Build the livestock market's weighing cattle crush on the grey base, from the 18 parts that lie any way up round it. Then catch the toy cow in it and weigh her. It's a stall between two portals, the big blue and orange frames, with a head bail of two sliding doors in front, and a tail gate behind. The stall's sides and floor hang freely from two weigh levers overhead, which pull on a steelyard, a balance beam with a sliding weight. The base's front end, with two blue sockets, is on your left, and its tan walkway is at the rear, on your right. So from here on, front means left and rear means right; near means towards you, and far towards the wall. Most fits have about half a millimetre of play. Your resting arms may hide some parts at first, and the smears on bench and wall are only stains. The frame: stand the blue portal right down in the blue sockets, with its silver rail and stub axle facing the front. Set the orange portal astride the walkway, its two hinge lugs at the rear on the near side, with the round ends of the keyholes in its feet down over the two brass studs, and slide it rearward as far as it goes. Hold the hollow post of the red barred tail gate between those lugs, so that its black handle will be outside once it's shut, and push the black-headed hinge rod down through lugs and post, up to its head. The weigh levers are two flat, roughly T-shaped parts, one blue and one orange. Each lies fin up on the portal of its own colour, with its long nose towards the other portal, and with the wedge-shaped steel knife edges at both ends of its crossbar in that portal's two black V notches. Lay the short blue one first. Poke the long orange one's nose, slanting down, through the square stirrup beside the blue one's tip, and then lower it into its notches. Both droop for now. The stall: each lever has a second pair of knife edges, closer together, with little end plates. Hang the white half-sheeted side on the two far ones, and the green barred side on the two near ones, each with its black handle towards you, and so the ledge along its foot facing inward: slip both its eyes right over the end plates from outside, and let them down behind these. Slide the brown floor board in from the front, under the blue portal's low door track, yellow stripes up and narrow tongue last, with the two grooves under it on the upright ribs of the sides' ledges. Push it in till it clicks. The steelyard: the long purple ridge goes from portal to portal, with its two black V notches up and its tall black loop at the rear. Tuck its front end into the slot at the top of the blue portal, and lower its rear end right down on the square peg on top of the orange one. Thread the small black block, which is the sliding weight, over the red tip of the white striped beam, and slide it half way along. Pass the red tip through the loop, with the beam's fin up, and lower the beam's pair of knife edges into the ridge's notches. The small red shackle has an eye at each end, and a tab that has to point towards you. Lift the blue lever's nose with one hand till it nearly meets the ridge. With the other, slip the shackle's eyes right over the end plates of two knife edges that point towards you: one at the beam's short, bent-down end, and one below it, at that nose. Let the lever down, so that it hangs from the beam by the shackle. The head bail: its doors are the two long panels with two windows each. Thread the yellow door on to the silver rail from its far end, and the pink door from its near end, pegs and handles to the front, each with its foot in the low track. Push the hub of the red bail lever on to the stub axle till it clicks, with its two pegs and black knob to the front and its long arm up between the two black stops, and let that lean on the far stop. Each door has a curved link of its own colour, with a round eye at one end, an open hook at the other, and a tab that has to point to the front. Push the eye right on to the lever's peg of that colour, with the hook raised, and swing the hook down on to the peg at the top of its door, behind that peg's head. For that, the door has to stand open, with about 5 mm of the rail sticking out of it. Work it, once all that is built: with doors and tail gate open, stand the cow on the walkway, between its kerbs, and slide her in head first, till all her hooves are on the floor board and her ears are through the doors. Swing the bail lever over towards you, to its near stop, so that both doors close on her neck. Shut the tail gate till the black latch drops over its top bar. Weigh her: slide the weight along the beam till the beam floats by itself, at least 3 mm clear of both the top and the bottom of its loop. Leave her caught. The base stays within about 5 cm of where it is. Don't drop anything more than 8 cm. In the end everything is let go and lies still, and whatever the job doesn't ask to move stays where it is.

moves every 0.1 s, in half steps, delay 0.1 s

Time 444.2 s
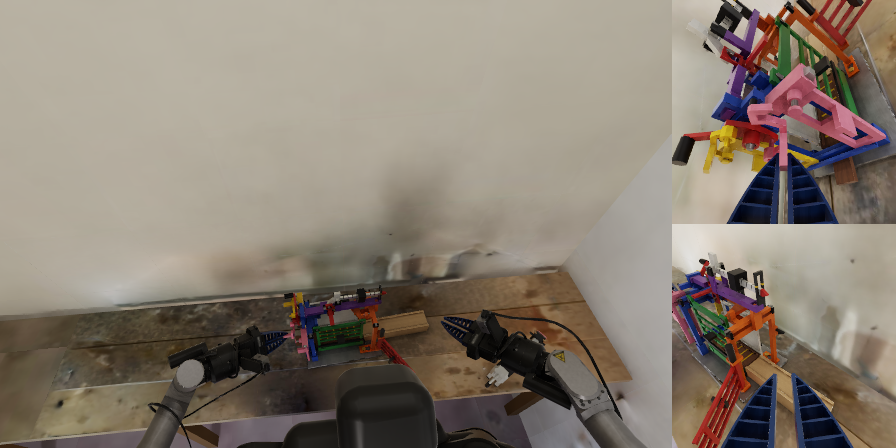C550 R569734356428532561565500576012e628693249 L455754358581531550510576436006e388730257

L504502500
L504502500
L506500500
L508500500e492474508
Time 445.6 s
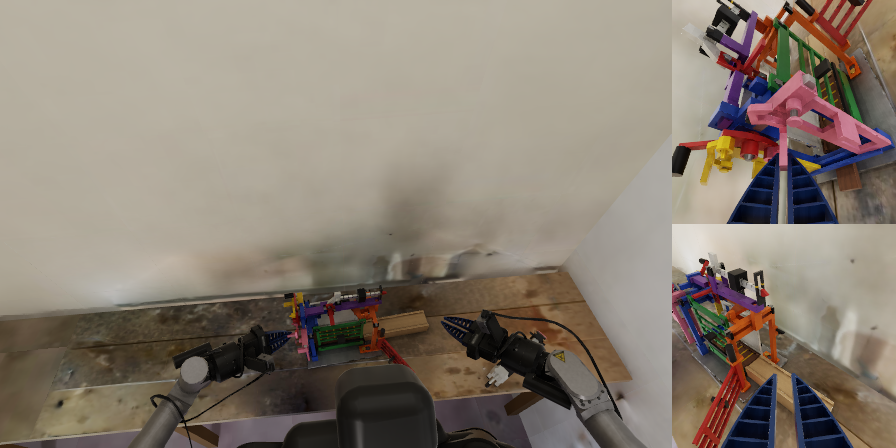C550 R569734356428532561565500576012e628693249 L458755358580531551509578438006e386723259

L498506498516498501495
L500506498516498501495
L500504498516500501495
L500504498514500503495
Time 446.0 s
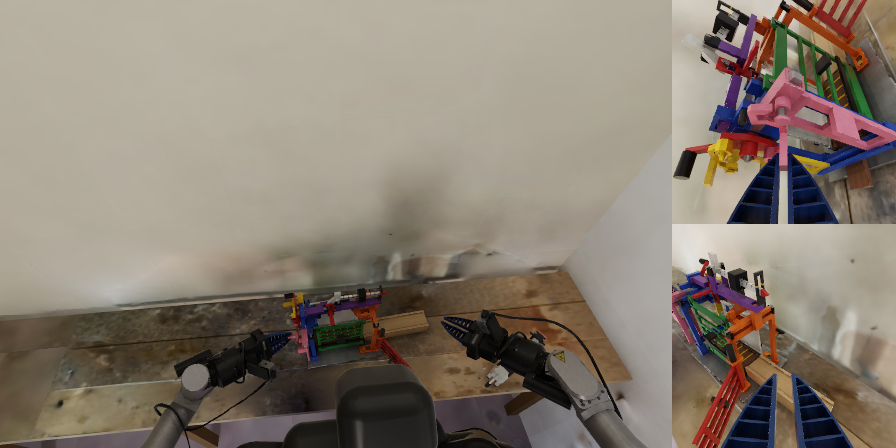C550 R569734356428532561565500576012e628693249 L458756358580525555508585449006e388729256

L498506500514500503495
L500506500516500501495
L500506500516498501495
L498506500516498501495
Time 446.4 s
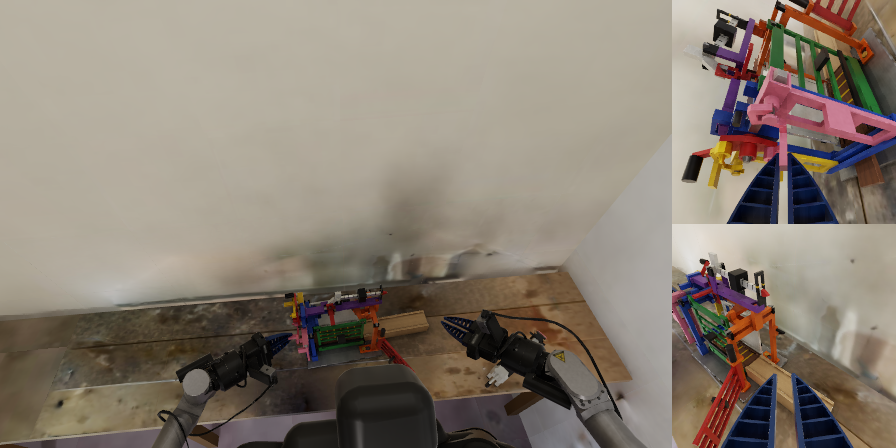C550 R569734356428532561565500576012e628693249 L458757358580520557506591459006e391735253

L498506500516500501495
L498504500508500500495
hold
hold
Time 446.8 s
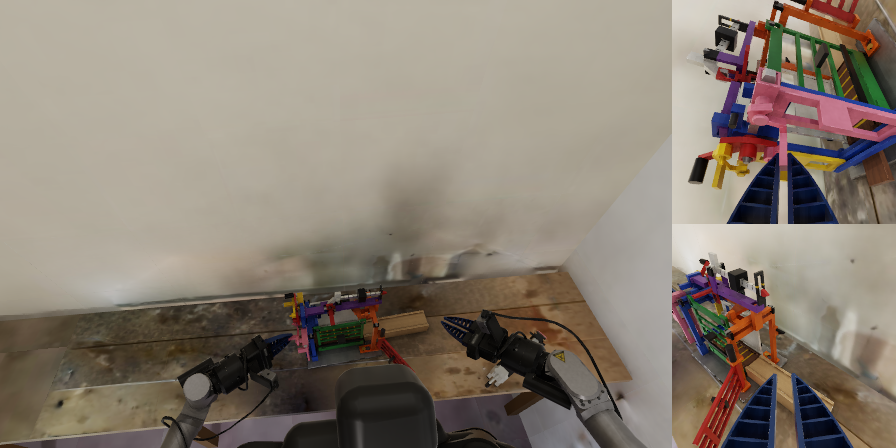C550 R569734356428532561565500576012e628693249 L458757358579516559506594467006e394740251

hold
L500502500500500500514
L500502500500500500508
hold
hold
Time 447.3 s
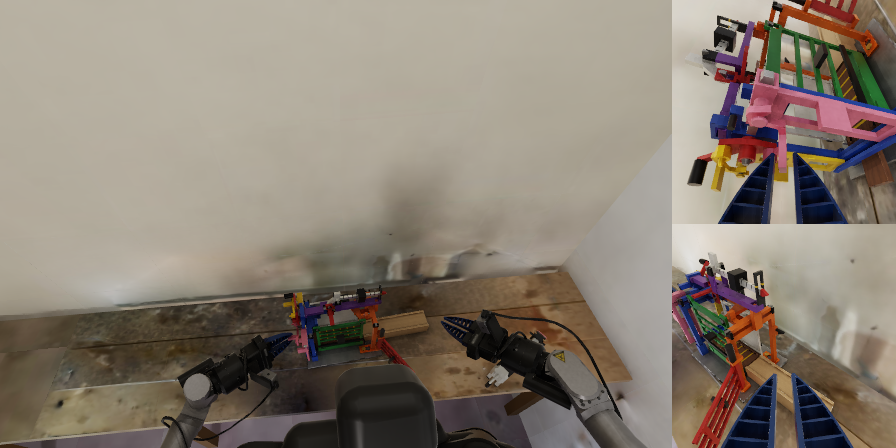C550 R569734356428532561565500576012e628693249 L458757358579516559506594467014e394740251

hold
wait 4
L488496491
L479494483
L465494476
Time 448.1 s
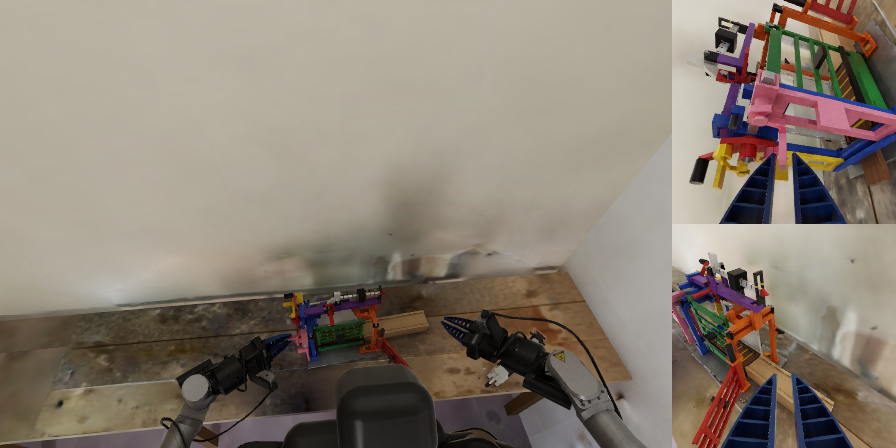C550 R569734356428532561565500576012e628693249 L457757357580516558506594467014e394740250

L459494472
L473496485
L490498498
hold
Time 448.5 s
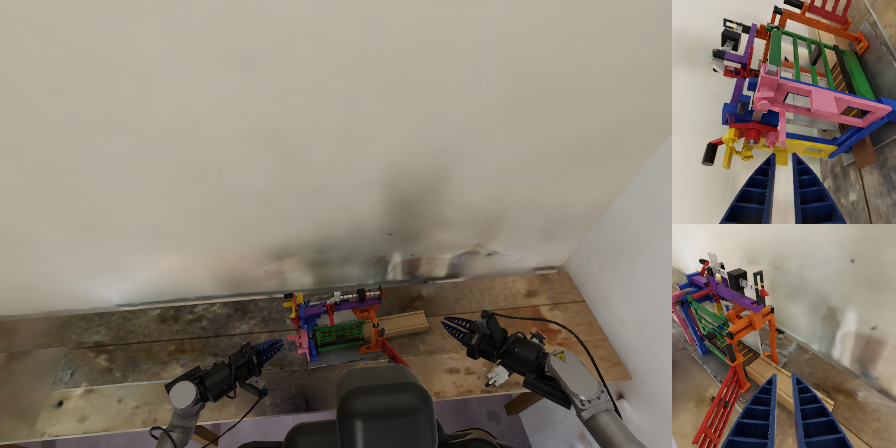C550 R569734356428532561565500576012e628693249 L451756353579516559506594467014e394739246

hold
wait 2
R500500500500498496540 L498500500510500508500
R502502498500496492540 L498500500519502515500
R504502498501494490540 L498496498533506526500
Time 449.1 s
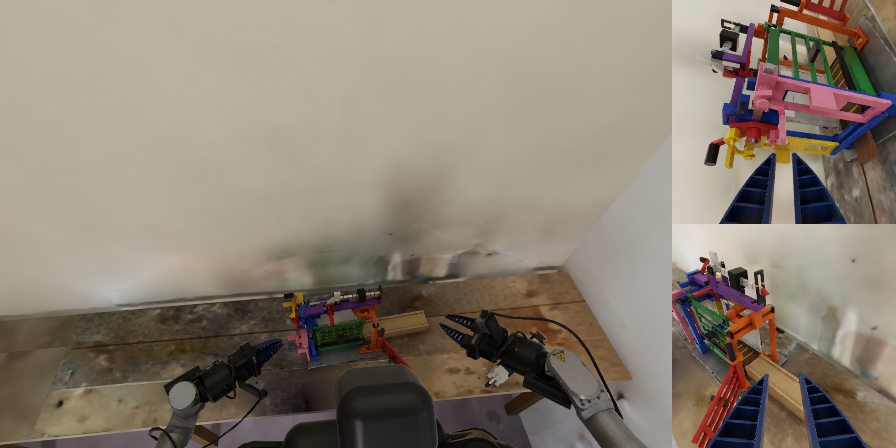C550 R569734356428533561564499577036e628692249 L451756353579516559502596471014e394739245

R506502500499492488524 L498494498542508534500
R508502500499490482511 L498492500546508538500
R512504501499490480500 L496490500548508538500
R516504499497488478500 L494488498548508538500
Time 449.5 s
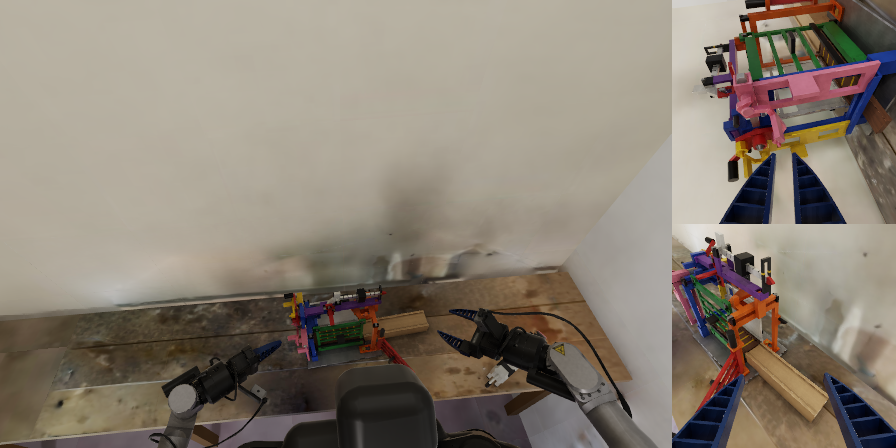C550 R570735356428541556559493581069e628689252 L450756352578518560475597502014e397743244

R518506499497486476500 L494488498548508540500
R522508501497486474500 L492488498548510540500
R524508499497486474500 L492488498548510540500e520528503
R526508499497484474500 L490486499548510540500e520526503
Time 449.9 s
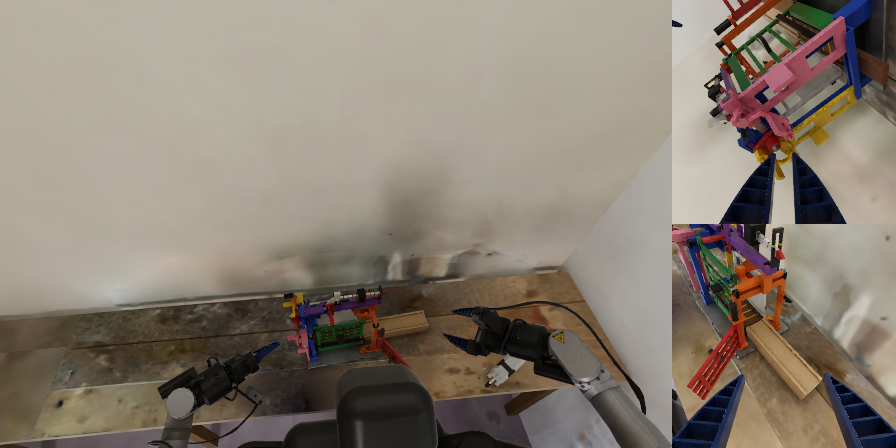C550 R573736355431555548548486586069e628685257 L448754351576520562449578537014e400747243

R526510499497484474500 L490484499548510540500
R528510499497486474500 L490484499546510540500
R530512500495486474500 L490484498546510540500
R532512500495486474500 L488484497548510540500
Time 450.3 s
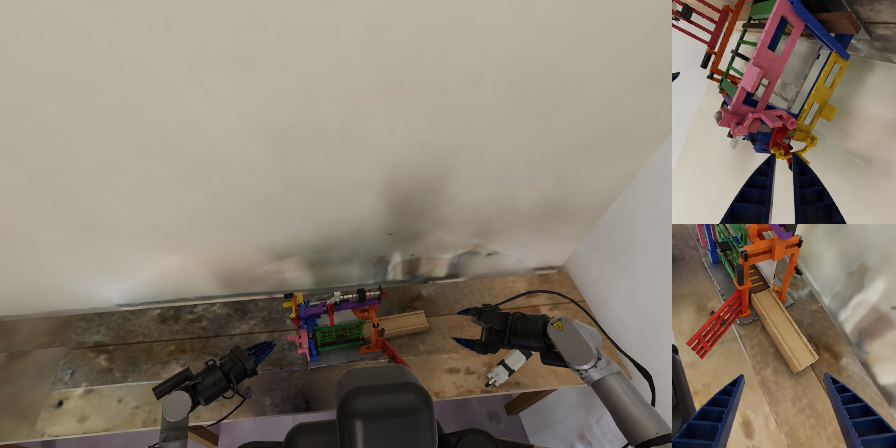C550 R579739354438568538535480592069e628682262 L446752351575522563434541563014e403750244

R534512498497486474500 L488484497546510542500
R536514496497486476500 L488482497546512542500
R536516496497486476500 L488482495546512542500
R536518496497486474500 L486484497546510542500
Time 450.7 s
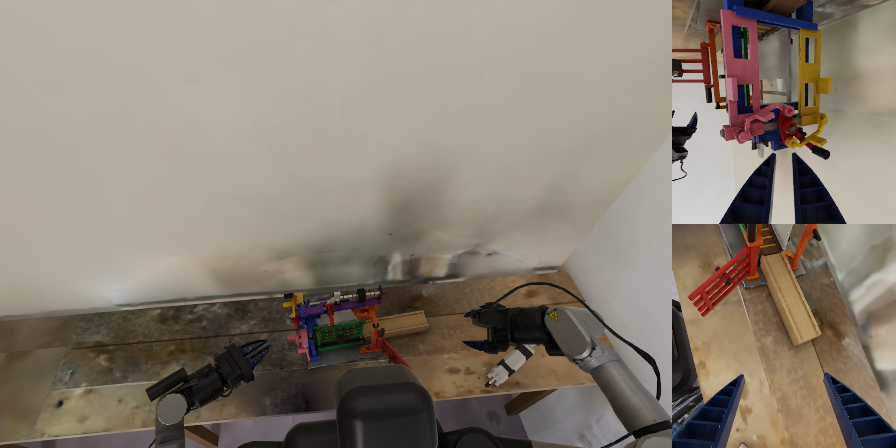C550 R586742353448580530521478595069e628681267 L443749350573523564435495576014e405753244

R536518494495486474500 L486482497546512542500
R538518494495486474500 L486482497544512542500
R538518494497486474500 L484484497544512542500
R538520492497484476500 L486484495544512544500
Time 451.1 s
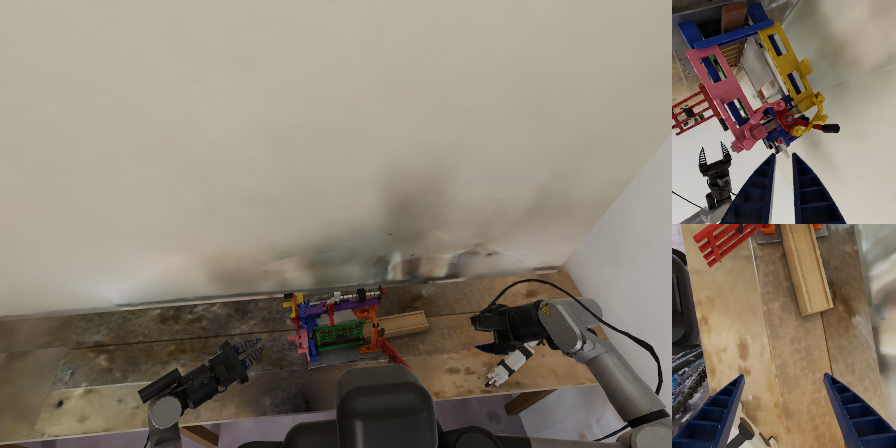C550 R595747352462590523506478597069e628680270 L440746349571524566451451572014e406754245

R539522490497484476500 L486482497544512544500
R540522492497486474500 L488482497544514544500e507512516
R539522490497486474500 L486482497544514544500e509514518
R537524490497486474500 L486482497544512542500
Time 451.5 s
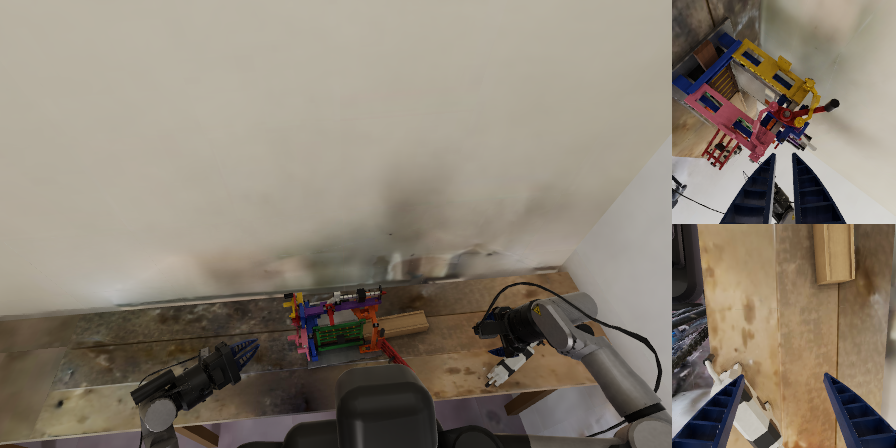C550 R604751350478596518492480598069e628679272 L437744348570526567480418554014e407756248

R539526488499484474500 L486482497544512544500
R537526488499484474500 L488484497542514544500
R539526488499486474500 L488484497542514544500
R537528488499486476500 L488486497542514544500
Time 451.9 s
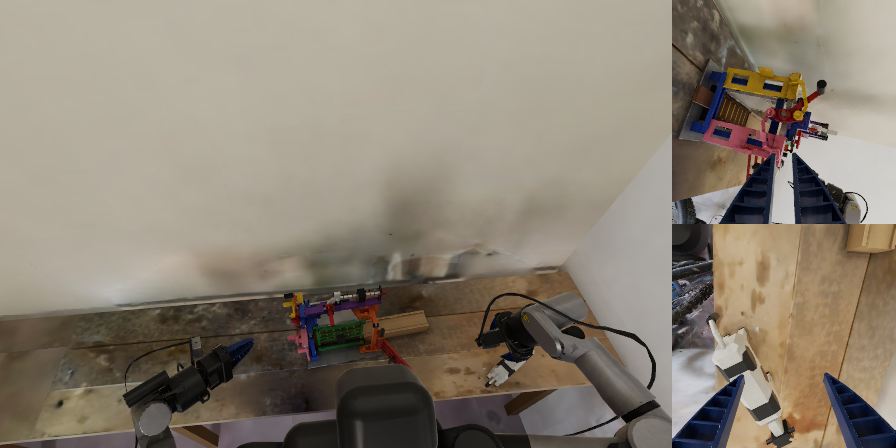C550 R612756348495599516477483596069e628679273 L434741347568527568514404525014e407757250

R537528488499486476500 L488486497542514546500
R537528488499486474500 L488486497542516546500
R535530488499484474500 L490486498542516546500
R533530488501484476500 L488486499540514544500
